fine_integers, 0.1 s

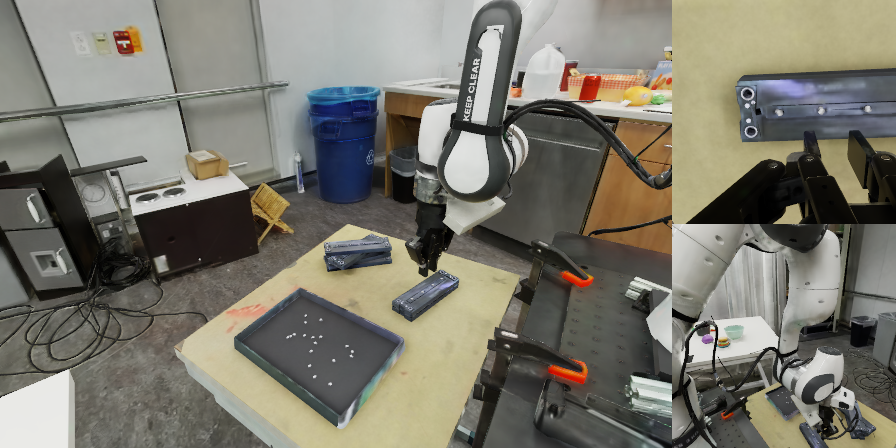R 401 -119 -47, 2 0 -100, 27 96 1, 27. Camera 180 489 398, 54 -70 -47, -81 -59 -4
40062,-11875,-4694,4286,30945,87,2688

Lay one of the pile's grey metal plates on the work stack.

42075,-12265,71,7990,30386,16,6775
